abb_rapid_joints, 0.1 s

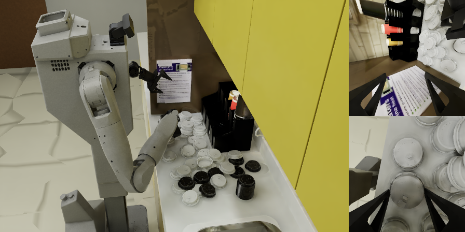R joints -16 -24 56 110 41 -47 80, 325 93 37, -10 37 -92, 98 22 -2, 78. L joints -36 49 0 -158 -67 45 55, 335 232 300, 84 0 -55, -55 0 -84, 89. Camera 126 -1529 1305, 12 82 -56, 99 -15 0
T_ROB_R: MoveAbsJ [-15.6,-23.6,56.3,110.4,41.2,-46.6,79.9], vmax, fine, tool0;
T_ROB_R: g_MoveTo 78.2;
T_ROB_L: MoveAbsJ [-35.7,49.4,-0.4,-157.8,-67.2,45.2,55.4], vmax, fine, tool0;
T_ROB_L: g_MoveTo 88.7;

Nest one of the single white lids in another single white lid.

T_ROB_R: MoveAbsJ [-17.9,-22.8,55.9,112.1,43.2,-44.7,84.8], vmax, fine, tool0;
T_ROB_R: g_MoveTo 73.8;
